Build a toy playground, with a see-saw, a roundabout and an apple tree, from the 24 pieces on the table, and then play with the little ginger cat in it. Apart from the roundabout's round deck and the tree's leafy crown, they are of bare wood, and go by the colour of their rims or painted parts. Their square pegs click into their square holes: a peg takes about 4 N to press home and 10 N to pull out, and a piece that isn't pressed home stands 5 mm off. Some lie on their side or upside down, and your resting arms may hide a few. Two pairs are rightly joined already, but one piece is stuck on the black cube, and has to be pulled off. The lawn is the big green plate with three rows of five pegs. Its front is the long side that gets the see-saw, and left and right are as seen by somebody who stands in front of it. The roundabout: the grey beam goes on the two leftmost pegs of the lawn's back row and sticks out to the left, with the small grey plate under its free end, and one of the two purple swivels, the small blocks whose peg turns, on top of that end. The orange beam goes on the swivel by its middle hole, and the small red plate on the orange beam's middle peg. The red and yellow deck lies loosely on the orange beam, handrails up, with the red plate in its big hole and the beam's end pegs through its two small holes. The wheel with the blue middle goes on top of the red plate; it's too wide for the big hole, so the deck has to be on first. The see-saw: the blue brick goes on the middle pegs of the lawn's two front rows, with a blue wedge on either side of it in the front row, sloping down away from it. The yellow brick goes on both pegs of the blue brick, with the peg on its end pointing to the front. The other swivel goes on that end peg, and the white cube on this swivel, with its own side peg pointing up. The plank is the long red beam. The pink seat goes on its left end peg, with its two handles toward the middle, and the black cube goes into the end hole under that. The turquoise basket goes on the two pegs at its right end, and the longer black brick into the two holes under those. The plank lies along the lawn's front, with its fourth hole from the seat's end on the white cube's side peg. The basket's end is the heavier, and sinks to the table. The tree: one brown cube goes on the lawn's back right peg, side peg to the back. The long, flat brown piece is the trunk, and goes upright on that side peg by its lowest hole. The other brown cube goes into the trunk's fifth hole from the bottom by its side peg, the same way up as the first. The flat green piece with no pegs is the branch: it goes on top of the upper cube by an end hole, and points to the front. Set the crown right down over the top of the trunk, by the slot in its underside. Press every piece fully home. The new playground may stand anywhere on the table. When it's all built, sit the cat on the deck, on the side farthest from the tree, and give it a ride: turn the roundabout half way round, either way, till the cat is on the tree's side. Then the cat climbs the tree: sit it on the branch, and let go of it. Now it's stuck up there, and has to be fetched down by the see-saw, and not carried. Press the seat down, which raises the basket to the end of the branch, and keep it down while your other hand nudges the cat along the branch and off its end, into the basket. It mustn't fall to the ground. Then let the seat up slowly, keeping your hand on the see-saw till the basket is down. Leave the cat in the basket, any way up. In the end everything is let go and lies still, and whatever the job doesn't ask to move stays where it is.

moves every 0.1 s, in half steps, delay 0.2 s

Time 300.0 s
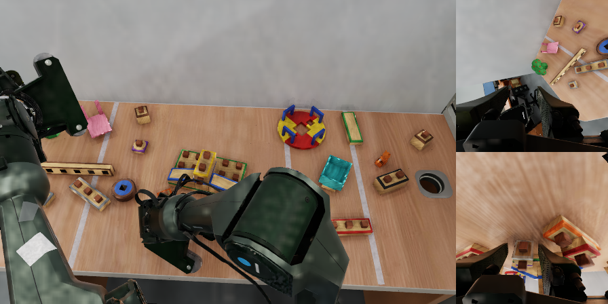C555 R493673335529586543415503552053 L419606353460558571528582449053

R487474491
R483456479
R483446473
R483444473
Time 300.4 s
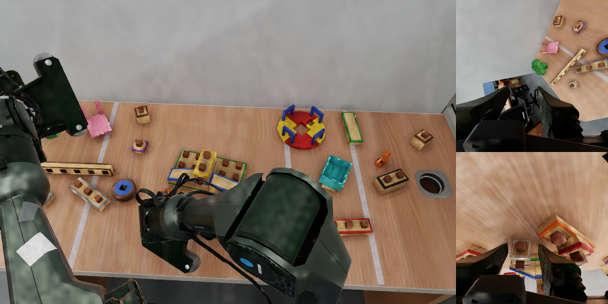C555 R492671334526586544415500552053 L419606353460558571528582449053

R491460486496502502500
R500474496492502504500
R506484506484502509500
R509486512481502513500
